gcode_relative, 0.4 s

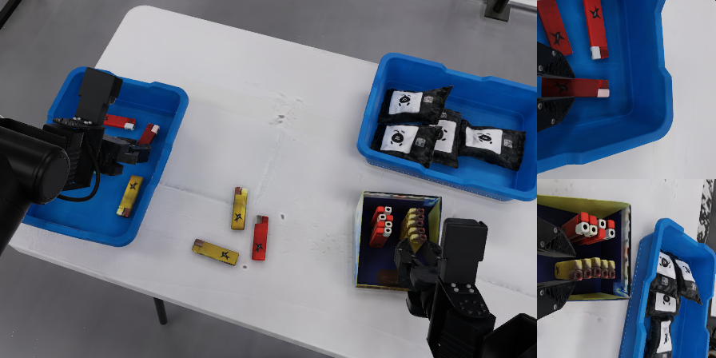R 453 -61 71, 68 18 -71, 25 -97 -1, 31. L 498 459 32, 55 -3 -83, -5 -100 1, 23. Camera 126 82 874, 42 14 -90, 31 -95 0

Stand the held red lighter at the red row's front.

T1 G91 G1 X-21.6 Y6.3 Z29.8 A2.2 B-3.5 C6.1 S31.3
T2 G91 G1 X-10.1 Y0.3 Z68.4 A-0.4 B0.0 C-3.6 S11.8
